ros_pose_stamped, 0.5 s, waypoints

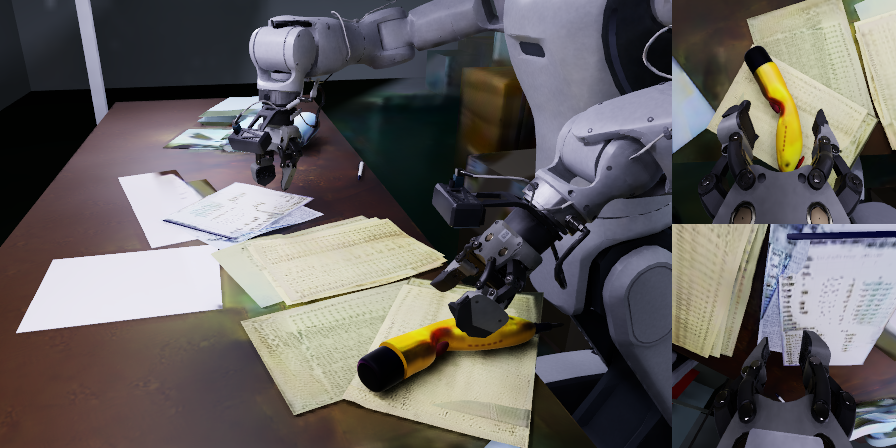R 496 -189 76, 11 13 -99, 76 -65 0, 42. L 334 280 75, 68 -3 -73, -5 -100 0, 79. Camera 585 811 433, -19 -90 -40, -98 20 0
right_pose: {position: {x: 0.4961, y: -0.1888, z: 0.0758}, orientation: {x: -0.906, y: -0.414, z: -0.077, w: 0.034}}
right_gripper: {position: 0.0422}
left_pose: {position: {x: 0.3341, y: 0.2800, z: 0.0750}, orientation: {x: 0.931, y: -0.021, z: 0.365, w: 0.009}}
left_gripper: {position: 0.0791}

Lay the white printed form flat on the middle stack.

right_pose: {position: {x: 0.4922, y: -0.1920, z: 0.0173}, orientation: {x: -0.910, y: -0.415, z: 0.001, w: 0.000}}
right_gripper: {position: 0.0000}
left_pose: {position: {x: 0.3525, y: 0.3011, z: 0.1536}, orientation: {x: 0.951, y: -0.024, z: 0.309, w: 0.005}}
left_gripper: {position: 0.0797}
